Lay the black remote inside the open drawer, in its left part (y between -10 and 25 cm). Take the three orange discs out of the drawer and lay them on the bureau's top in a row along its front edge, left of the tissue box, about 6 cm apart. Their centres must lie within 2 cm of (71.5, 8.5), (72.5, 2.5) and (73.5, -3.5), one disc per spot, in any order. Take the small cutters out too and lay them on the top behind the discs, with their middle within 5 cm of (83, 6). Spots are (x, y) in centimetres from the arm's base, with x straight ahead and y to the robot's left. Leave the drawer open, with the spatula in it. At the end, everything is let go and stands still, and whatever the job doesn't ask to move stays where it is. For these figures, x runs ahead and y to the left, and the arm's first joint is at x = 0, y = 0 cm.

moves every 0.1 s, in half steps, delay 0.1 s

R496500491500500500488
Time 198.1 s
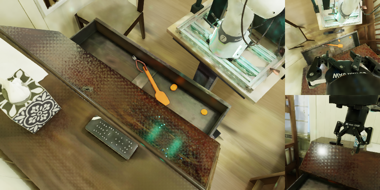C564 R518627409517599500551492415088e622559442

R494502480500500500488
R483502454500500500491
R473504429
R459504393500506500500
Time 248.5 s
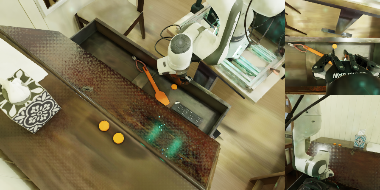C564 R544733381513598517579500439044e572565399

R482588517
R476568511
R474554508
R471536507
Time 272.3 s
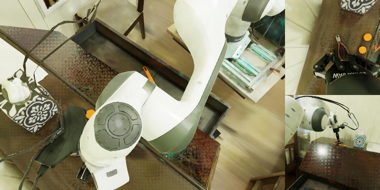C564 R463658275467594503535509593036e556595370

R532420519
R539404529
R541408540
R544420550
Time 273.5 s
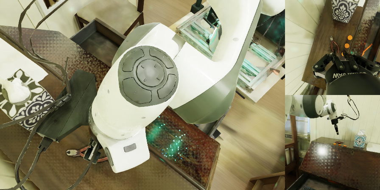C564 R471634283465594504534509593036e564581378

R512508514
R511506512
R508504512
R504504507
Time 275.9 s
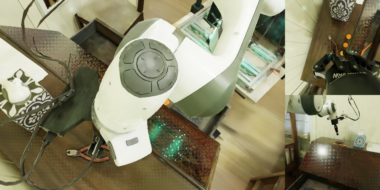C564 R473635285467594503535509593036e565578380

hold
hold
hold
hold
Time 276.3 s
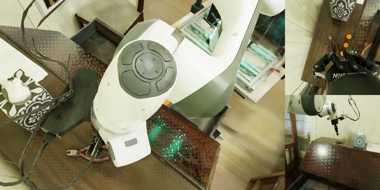C564 R472635285467594503535510593036e565578380

hold
hold
hold
hold
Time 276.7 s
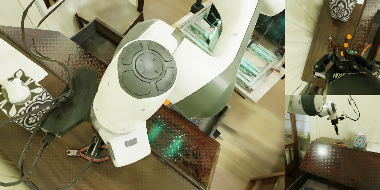C564 R472635285467594502535510593036e565579380

done
